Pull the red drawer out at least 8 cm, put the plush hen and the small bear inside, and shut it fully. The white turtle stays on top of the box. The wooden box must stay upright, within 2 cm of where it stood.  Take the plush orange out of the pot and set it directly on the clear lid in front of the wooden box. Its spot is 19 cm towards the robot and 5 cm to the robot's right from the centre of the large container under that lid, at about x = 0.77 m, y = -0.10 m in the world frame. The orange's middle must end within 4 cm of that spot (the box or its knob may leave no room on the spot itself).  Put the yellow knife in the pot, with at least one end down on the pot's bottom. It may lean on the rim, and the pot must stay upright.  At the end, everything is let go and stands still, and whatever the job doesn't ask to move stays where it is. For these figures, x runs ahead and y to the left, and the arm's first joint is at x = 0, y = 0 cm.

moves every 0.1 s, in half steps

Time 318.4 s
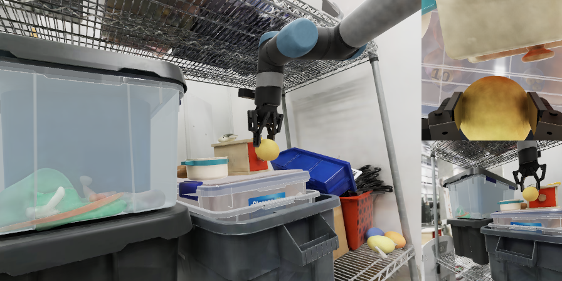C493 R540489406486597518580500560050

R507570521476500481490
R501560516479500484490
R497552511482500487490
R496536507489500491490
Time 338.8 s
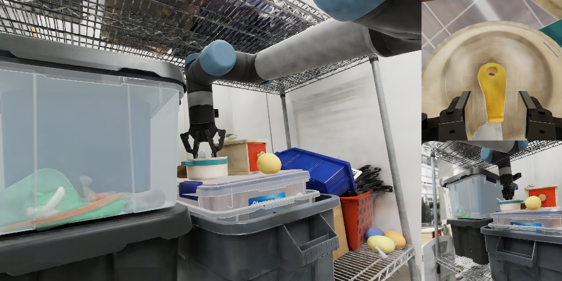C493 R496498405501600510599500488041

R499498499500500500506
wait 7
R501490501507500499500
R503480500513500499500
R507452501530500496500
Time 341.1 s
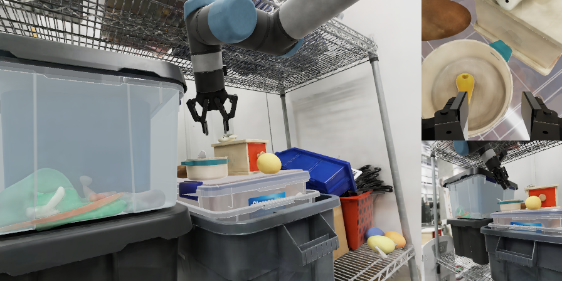C493 R505476396506586551599500488044

R506490494
R504492496
R504492496
R503494497
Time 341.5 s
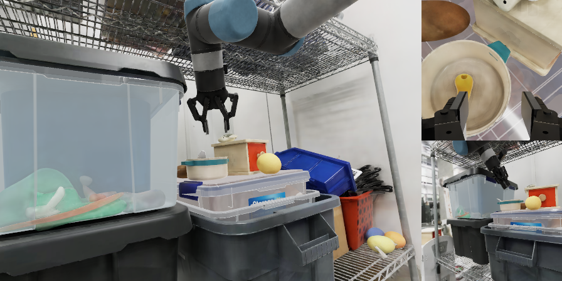C493 R505475396506585552599500488044

R503496497
hold
hold
hold
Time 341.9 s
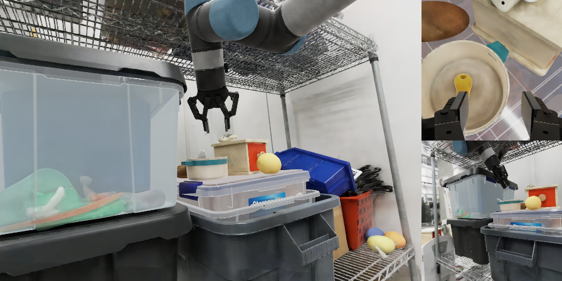C493 R506475395506585552599500488044

hold
hold
hold
hold
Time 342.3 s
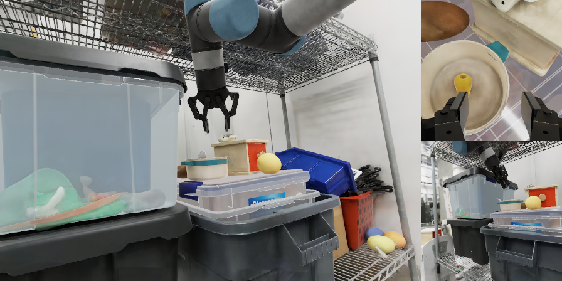C493 R506475395506585552599500488044

hold
hold
hold
hold
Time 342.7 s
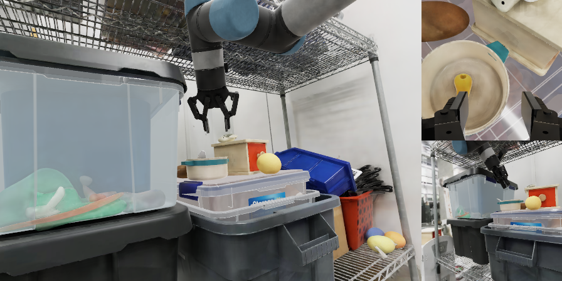C493 R506475395506585552599500488044

hold
hold
hold
hold
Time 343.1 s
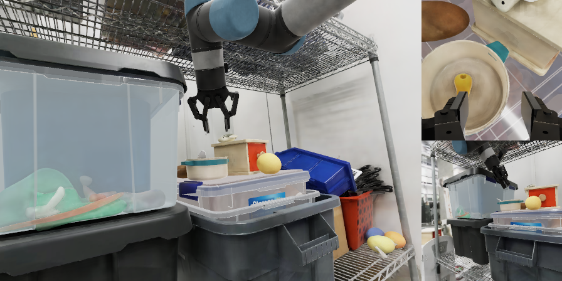C493 R506475395506585552599500488044

done
